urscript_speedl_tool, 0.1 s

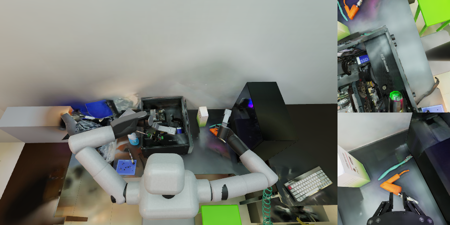R 398 1175 607, 23 81 53, 92 0 -40, 18. L -62 1072 477, 24 97 6, -24 12 -96, 31. Camera 1346, 0 85 53, 100 0 0

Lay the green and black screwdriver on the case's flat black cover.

speedl(in_tool([0.000, 0.000, 0.000, 0.00, 0.00, 0.00]), a=5) # right
rq_move(190) # right
speedl(in_tool([0.042, -0.016, 0.026, -0.01, -0.05, -0.08]), a=5) # left
rq_move(184) # left
